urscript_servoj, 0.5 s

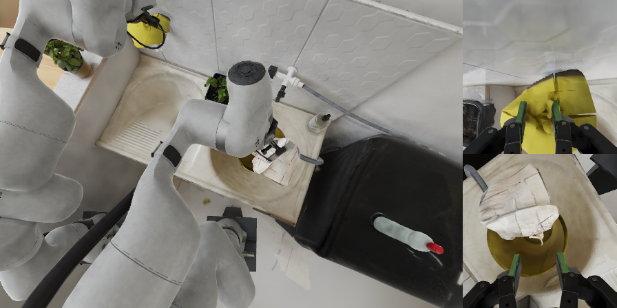R joints -56 -31 42 -139 6 109 121, 375 -418 298, -17 -20 -96, -64 76 -5, 50. L joints -53 43 44 -63 -11 127 6, 787 -12 388, 56 10 -82, -33 -89 -33, 36. Camera 232 -336 929, 16 3 -99, 4 -100 -2
servoj([-0.9731, -0.5382, 0.7258, -2.4173, 0.1029, 1.9004, 2.1050]) # right
rq_move(116) # right
servoj([-0.9186, 0.7430, 0.7601, -1.0920, -0.1909, 2.2113, 0.1047]) # left
rq_move(154) # left

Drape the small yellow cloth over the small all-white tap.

rq_move(115) # right
servoj([-0.9094, 0.7774, 0.7609, -1.0542, -0.1841, 2.2080, 0.0976]) # left
rq_move(255) # left
